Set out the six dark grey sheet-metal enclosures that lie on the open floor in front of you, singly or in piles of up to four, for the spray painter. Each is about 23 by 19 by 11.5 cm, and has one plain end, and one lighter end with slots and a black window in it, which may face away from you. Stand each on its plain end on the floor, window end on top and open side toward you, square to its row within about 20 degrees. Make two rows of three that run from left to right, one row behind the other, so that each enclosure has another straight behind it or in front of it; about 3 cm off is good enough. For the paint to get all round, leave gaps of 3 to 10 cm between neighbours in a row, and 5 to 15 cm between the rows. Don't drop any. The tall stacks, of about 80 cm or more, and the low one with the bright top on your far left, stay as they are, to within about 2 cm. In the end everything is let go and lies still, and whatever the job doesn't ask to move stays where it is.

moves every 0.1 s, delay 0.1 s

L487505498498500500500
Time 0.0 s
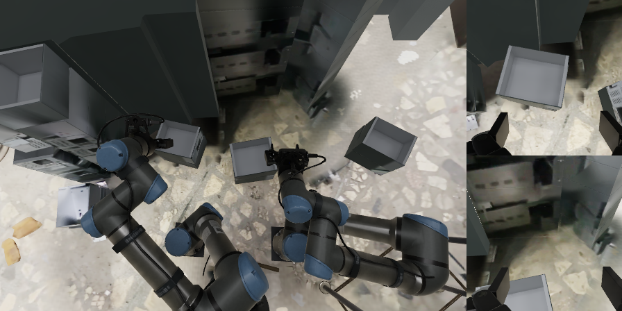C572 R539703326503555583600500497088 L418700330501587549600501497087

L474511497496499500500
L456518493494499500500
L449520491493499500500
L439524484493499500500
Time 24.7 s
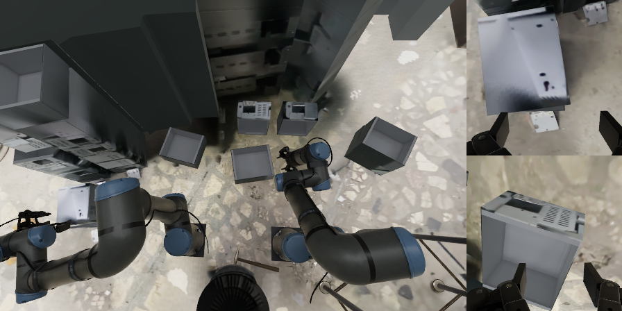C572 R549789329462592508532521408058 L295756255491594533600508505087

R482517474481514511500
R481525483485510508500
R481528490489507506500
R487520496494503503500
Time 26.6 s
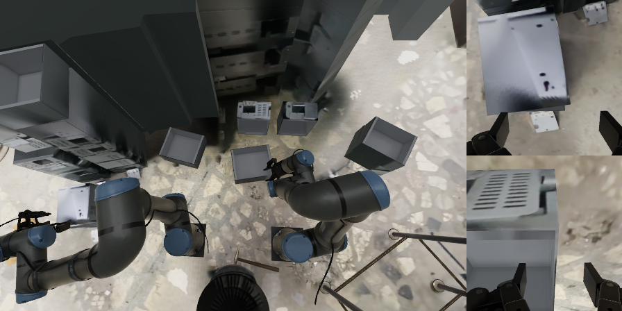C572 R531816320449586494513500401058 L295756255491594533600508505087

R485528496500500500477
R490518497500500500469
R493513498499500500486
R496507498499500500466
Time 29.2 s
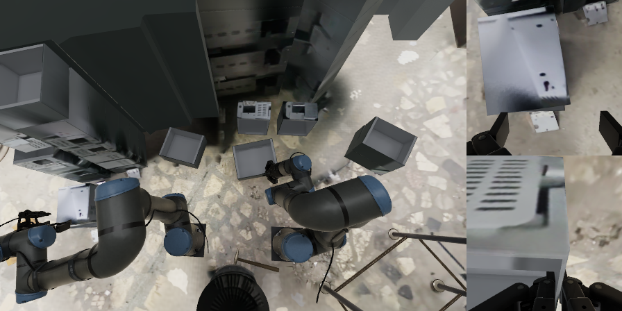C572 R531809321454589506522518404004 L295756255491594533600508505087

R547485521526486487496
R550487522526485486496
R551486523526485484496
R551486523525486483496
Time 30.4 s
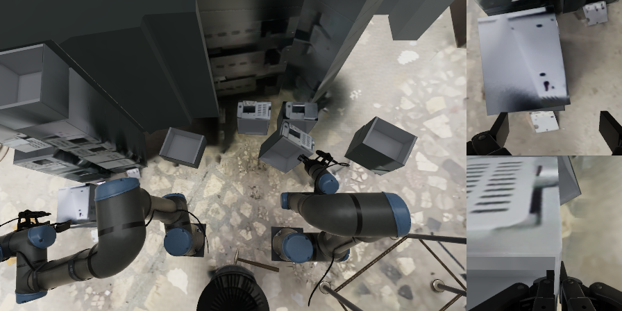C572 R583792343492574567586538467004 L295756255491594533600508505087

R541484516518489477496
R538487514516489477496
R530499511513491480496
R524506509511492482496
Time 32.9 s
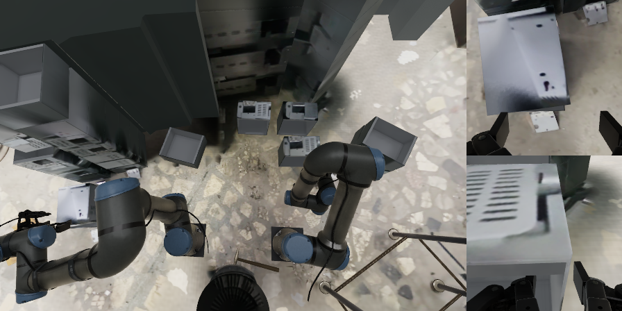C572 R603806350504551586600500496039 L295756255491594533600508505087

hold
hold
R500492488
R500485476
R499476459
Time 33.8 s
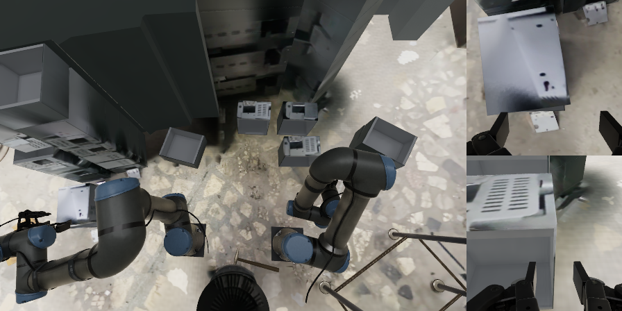C572 R603795332501552585600504496040 L295756255491594533600508505087

R529485484495508518505
R544490495493513521512
R551491498492516524507
R559490501491519525511
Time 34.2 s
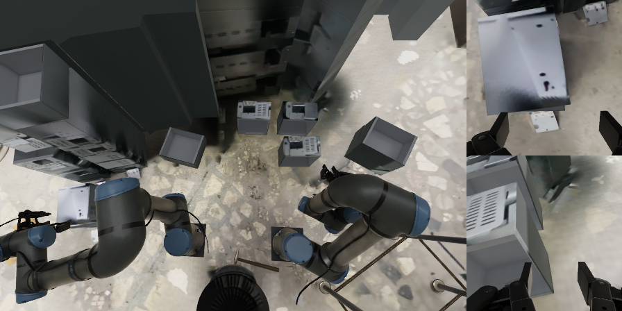C572 R615790327497558581595527484051 L295756255491594533600508505087

R560491502490519525500
R562489503490519524500
R563488503489519524500
R562487502489520523500
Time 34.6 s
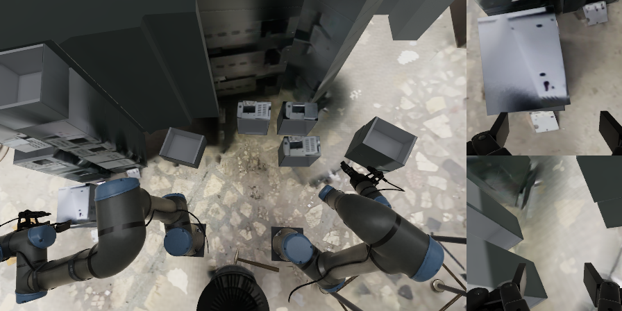C572 R637787328496567574576551459058 L295756255491594533600508505087

R562485501488519524500
R560484499488519523500
R560483499487519524500
R558482498487519523500
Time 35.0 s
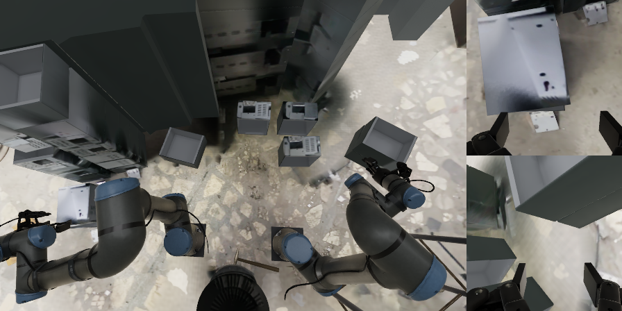C572 R659781328492575565546561435058 L295756255491594533600508505087

R559482497487519524500
R556483495487519523500
R555483495487519523500
R552484494486519523500
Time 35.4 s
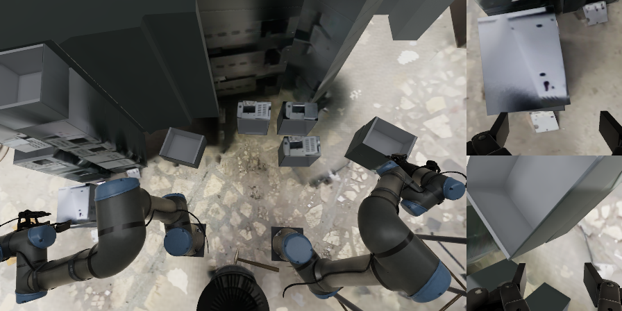C572 R680774327483581555511557419058 L295756255491594533600508505087

R551483493486519523500
R547485493486519524500
R544487494486519523500
R538492496486518523500
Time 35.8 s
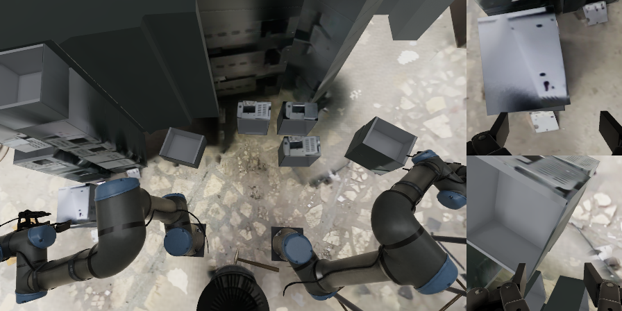C572 R698768325471584547476541412058 L295756255491594533600508505087

R534494496486517522500
R522502499487514521500
R513508502489512519500
R499519507490507517500
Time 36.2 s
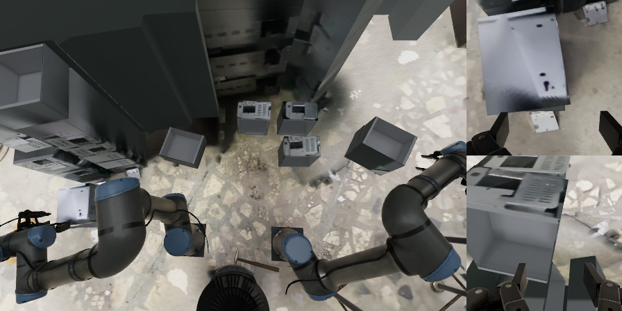C572 R708766324457581540450516415058 L295756255491594533600508505087

R493524509491505516500
R492518507494502510500
R495509504498501504500
hold
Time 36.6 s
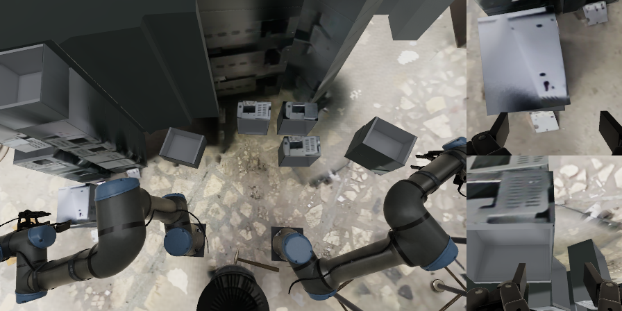C572 R707772327447577535444499417058 L295756255491594533600508505087

hold
hold
hold
R493510505
R485520509
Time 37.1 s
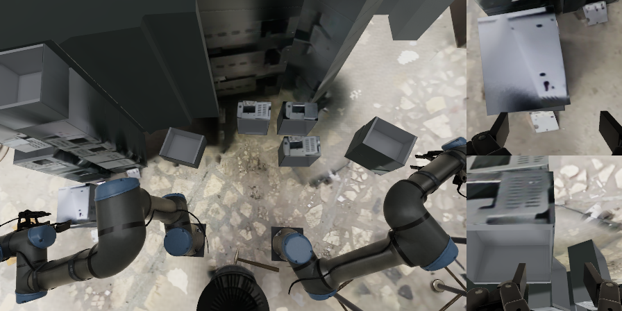C572 R707772327447577536444500417058 L295756255491594533600508505087

R476533514
R473538516
R472539517
R474537517
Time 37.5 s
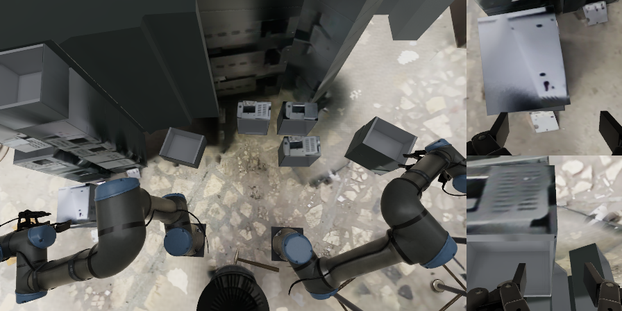C572 R699784332447577536444500417058 L295756255491594533600508505087

R479529513500501500477
R483524511500501500477
R489516507499500500469
R492511506500500500485
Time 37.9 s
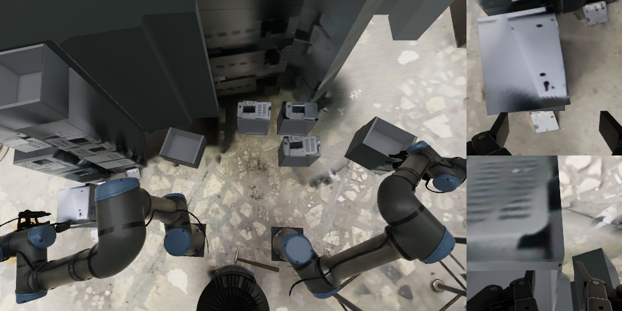C572 R691794337447577536444500417038 L295756255491594533600508505087

R496507502500500500466
R498506501500500501475
R499502500499500501476
R500502500499500500493
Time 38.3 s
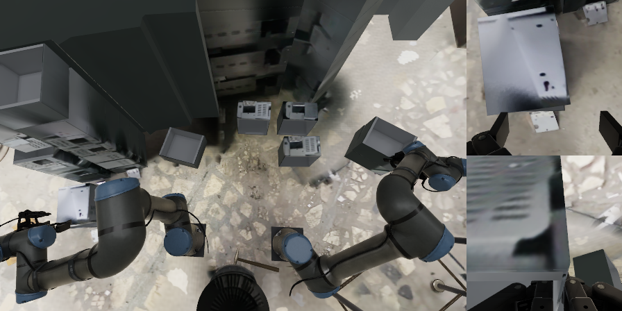C572 R690796338447577536444500417006 L295756255491594533600508505087

R499503499
R500503499
R499502499
R499502499
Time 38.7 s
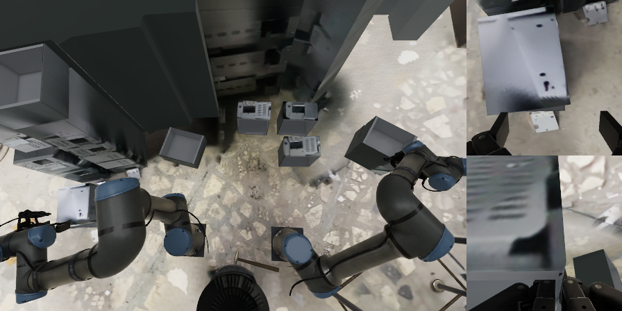C572 R690796338447577536444500417004 L295756255491594533600508505087

R499502499
R500502499
R500502499
R500502499
R500502500
R500502500
R500502500
R500502500
R500502500
R500492499
R500482499
R499466501503497497497
R500455504506495492496
R498457511509489487496
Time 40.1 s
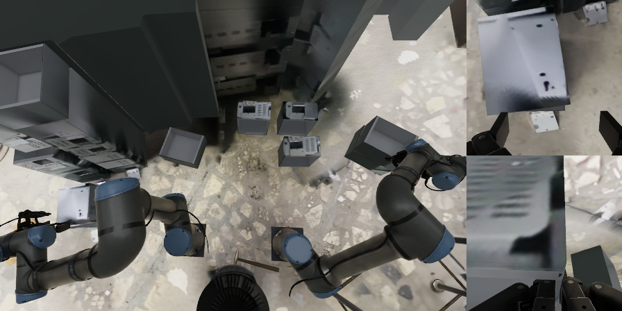C572 R690789337448578535445501416004 L295756255491594533600508505087

R497466517510486483496
R495477524512482481496
R495482527513481480496
R494489530513480479496
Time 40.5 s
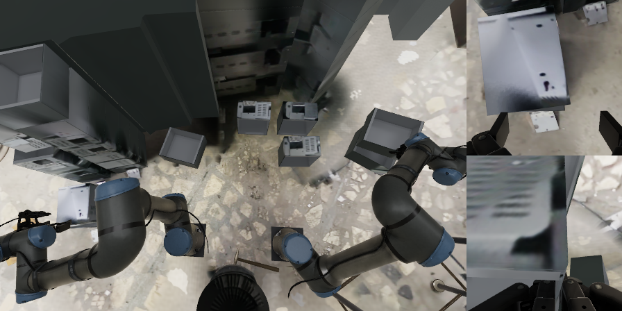C572 R688779343458583537463521409004 L295756255491594533600508505087

R494492531513480479496
R492495532513479479496
R493495533513479480496
R492496534512479479496
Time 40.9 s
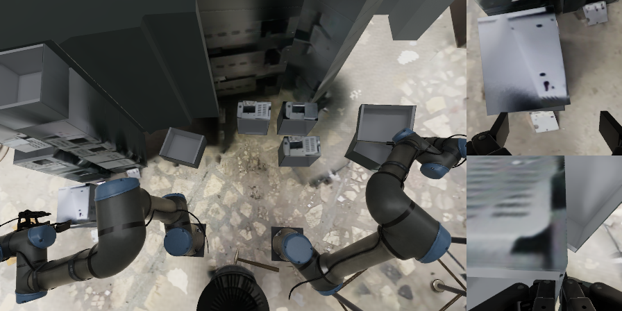C572 R686777354469586540495541409004 L295756255491594533600508505087

R492497533512480479496
R491498533512479479496
R491499533512479479496
R491498534512479479496
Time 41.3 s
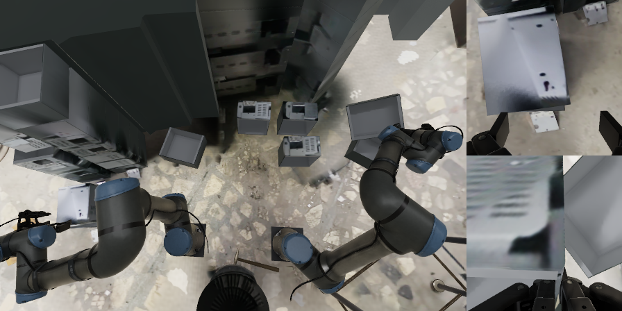C572 R683777366481587546530550419004 L295756255491594533600508505087

R490500533512480479496
R490500533512480479496
R489503532511480478496
R488503532511480478496
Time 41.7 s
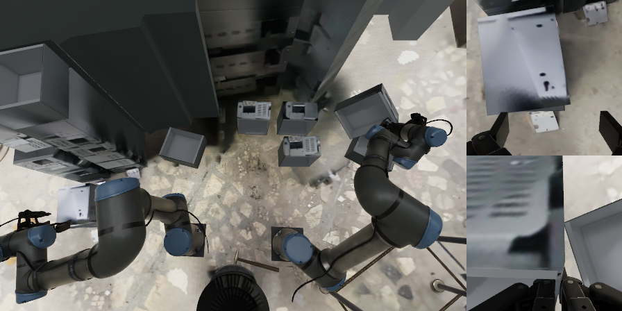C572 R680778378491583555562548438004 L295756255491594533600508505087

R487504531511480478496
R487506530511480478496
R486508529511480478496
R486511528511480478496
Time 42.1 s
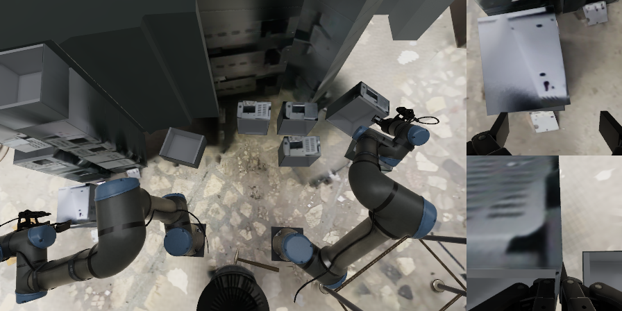C572 R675780389498577564586534462004 L295756255491594533600508505087

R485514527511481478496
R487521522510483480496
R489526517508485481496
R494531510506489486496
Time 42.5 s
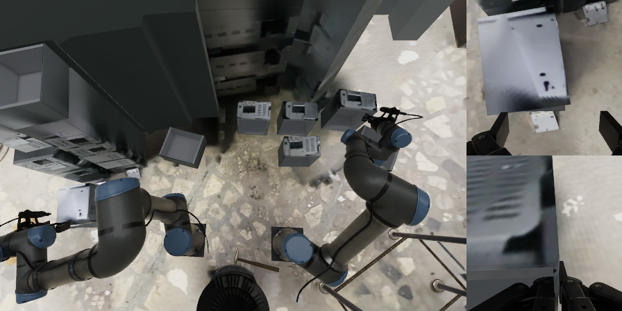C572 R671786397502568573598512486004 L295756255491594533600508505087

R497532506504491489496
R500521501502496495496
R500509500501498497496
R501498500
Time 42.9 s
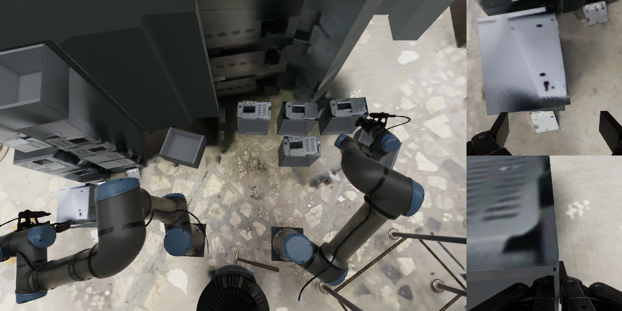C572 R669796399502565576600501496004 L295756255491594533600508505087

R501497501
R500498501
R500498501
R500498501
R500498501
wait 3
R500510501
R500520503
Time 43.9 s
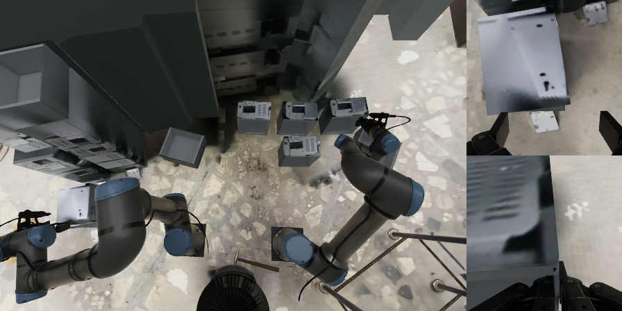C572 R669796399503564577600500496004 L295756255491594533600508505087

R500526502
R500523501
R500517500
R500514500
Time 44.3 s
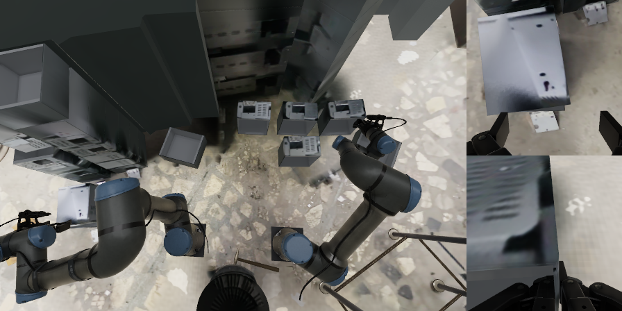C572 R669803400503564577600500496004 L295756255491594533600508505087

R500511500
R500511499
R500509499499500501534
R500507499499500501534
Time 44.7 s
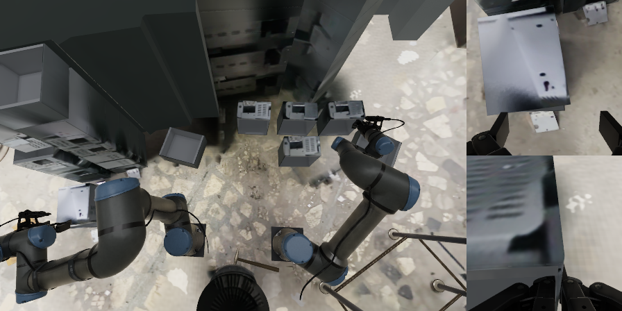C572 R670806400503564577600500496004 L295756255491594533600508505087

R500505499499500501534
R500505498499500500521
R500504498499500500508
R500504498
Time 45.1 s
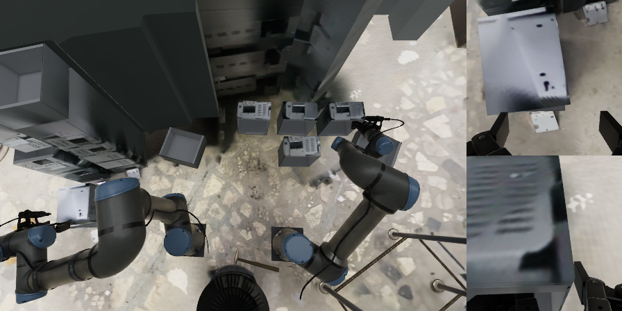C572 R669806401503564577600500497039 L295756255491594533600508505087

R500503499
R500502499
hold
hold
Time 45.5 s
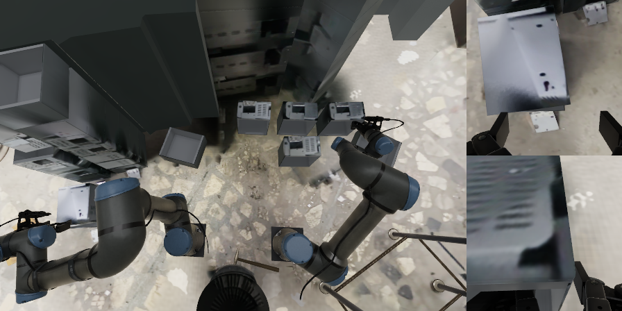C572 R669807400502565576600500497038 L295756255491594533600508505087

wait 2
R500492490
R500484480
R499470467
R499464462
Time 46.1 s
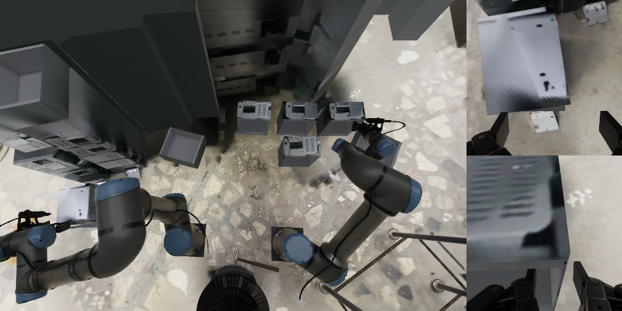C572 R669804396502565576600500496038 L295756255491594533600508505087

R500459455499498500506
R502458453498495499506
R510464453494490497512
R517473455492486496506
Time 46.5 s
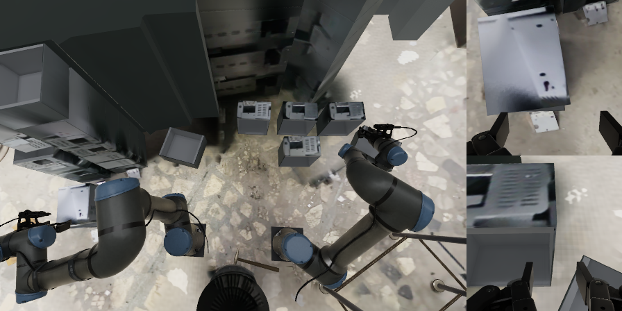C572 R670791380500567574600500500044 L295756255491594533600508505087

R530484455490482494513
R536488455489479493507
R543493455488477492508
R543495455488476493500
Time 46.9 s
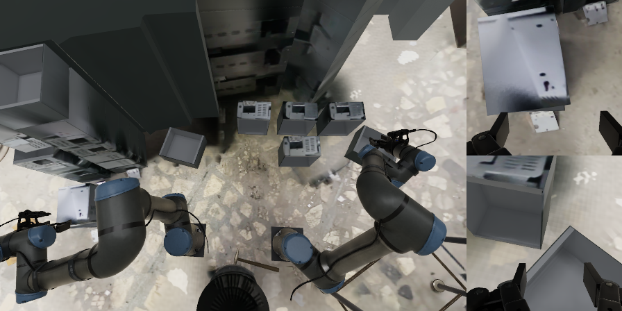C572 R680787363489577563597495523058 L295756255491594533600508505087

R546497454489474494500
R545500452490473494500
R545502451491472495500
R543504451492472496500
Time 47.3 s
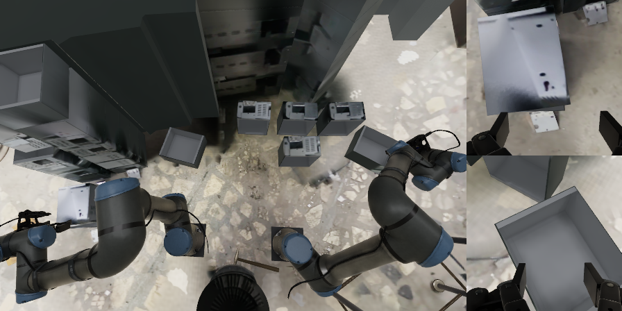C572 R696786346477586546584493554058 L295756255491594533600508505087

R535508458495474499500
R527511464497476501500
R513518476500481504500
R507522484500483505500
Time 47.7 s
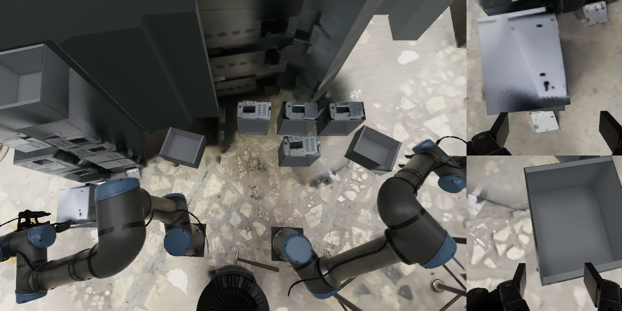C572 R707789331465588532563497578058 L295756255491594533600508505087

R495529497500488505500
R491530503500490505500
R491521505500495503500
R496509503
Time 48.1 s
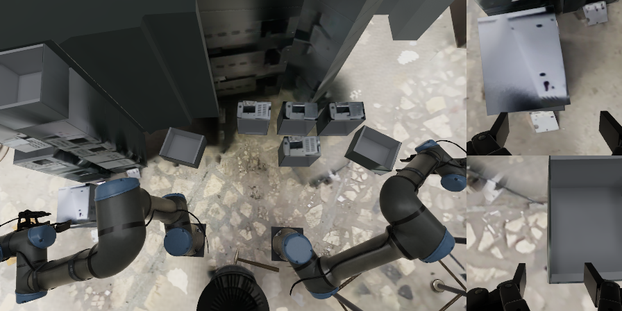C572 R706799329456586525550500586058 L295756255491594533600508505087

R499499502
R500499502
R500498502
R500498501
hold
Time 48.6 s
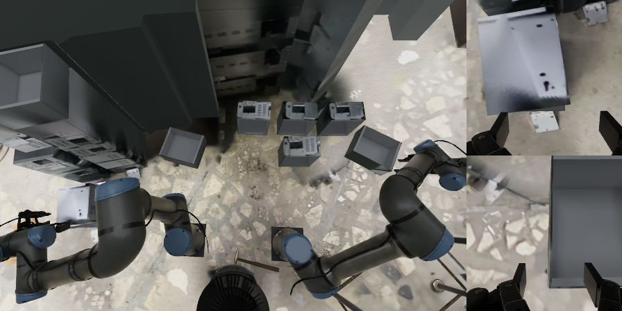C572 R706800329455586525549501587058 L295756255491594533600508505087

hold
hold
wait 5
R494511504
R488522508
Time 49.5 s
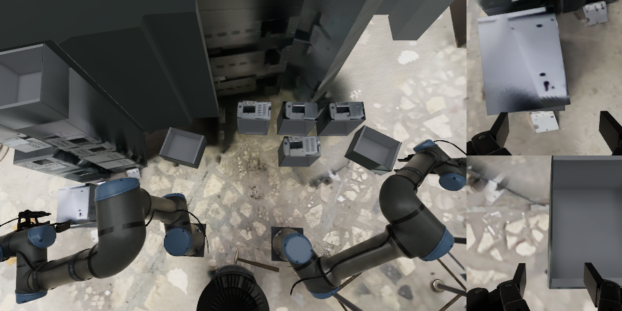C572 R705800329455586525549500587058 L295756255491594533600508505087

R480537512500501500500
R477544513
R476547512
R478543511
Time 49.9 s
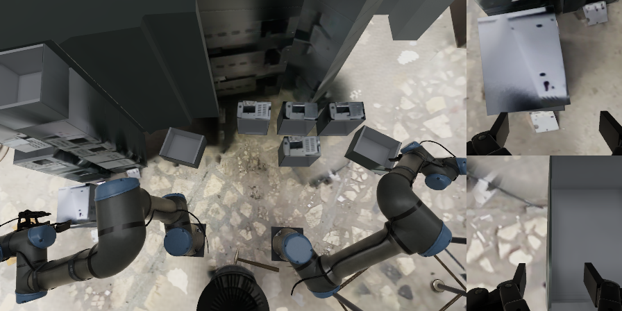C572 R699812334456586526550500587058 L295756255491594533600508505087

R482535508499501501476
R485529507499501501476
R490521504500500501469
R492516503500500501485
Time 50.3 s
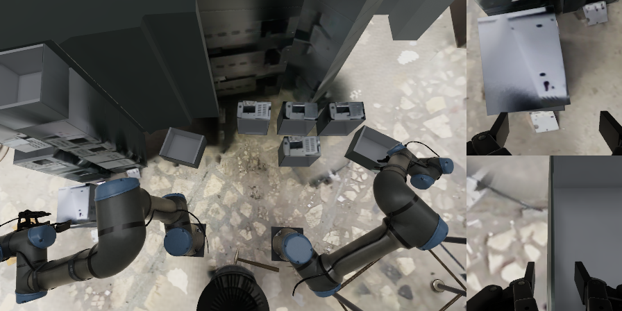C572 R693823337455586526551500586038 L295756255491594533600508505087

R495510501500500500466
R497507500499500500474
R498504499499500500476
R499502499500500501492
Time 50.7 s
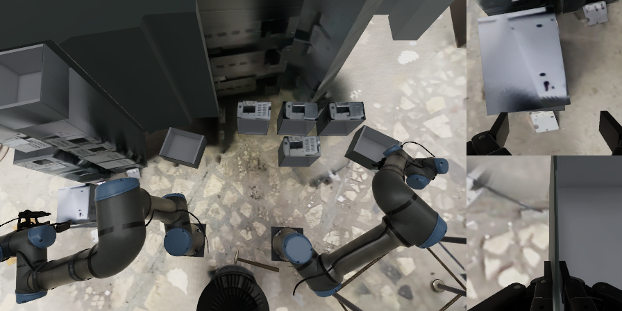C572 R692826338455586526551500586006 L295756255491594533600508505087

R499503499
R499502499
R500502498
R500502498
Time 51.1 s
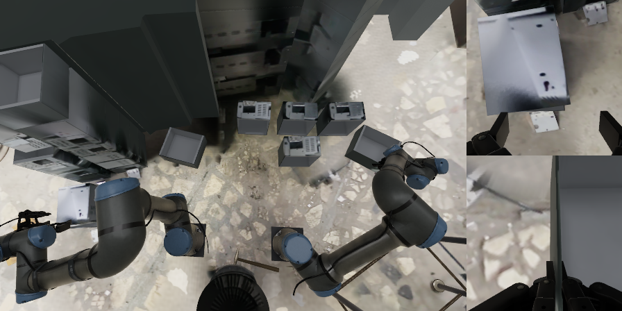C572 R691826338455585526551500586004 L295756255491594533600508505087

R500502498
R500502498
R500502498
R500502498
R500502498
R500502498
R500502498
R500492498
R500482498
R503466497501500497496
R507455496504500493496
R514453487507496486496
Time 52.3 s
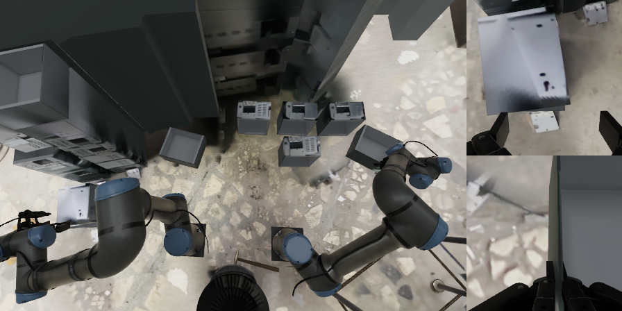C572 R692819337456586526550499586004 L295756255491594533600508505087

R518457479510492482496
R517466474511487478496
R514470476511484478496
R508477481510481477496
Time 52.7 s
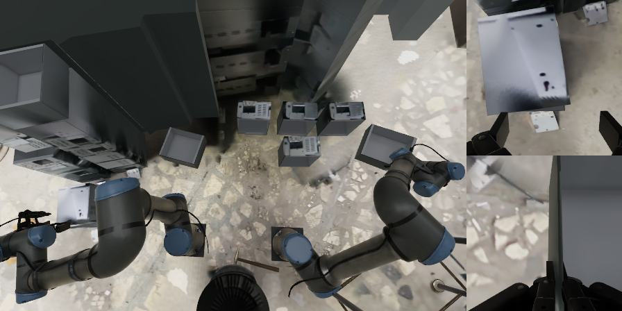C572 R697806330472591532538480590004 L295756255491594533600508505087

R505479486510479477496
R498482494509478478496
R495482499509478478496
R490483506509478479496
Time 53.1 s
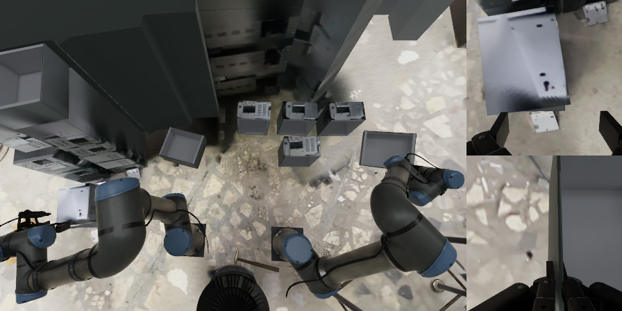C572 R698799325489592537506463593004 L295756255491594533600508505087

R488484510510478479496
R486484514509477479496
R485484515509478478496
R482484517509478478496
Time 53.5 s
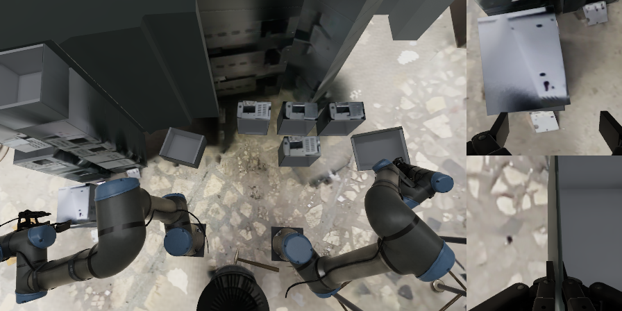C572 R693795328501589546470456585004 L295756255491594533600508505087

R481484519510478479496
R479485520510477479496
R479485520510477479496
R477485519510478479496
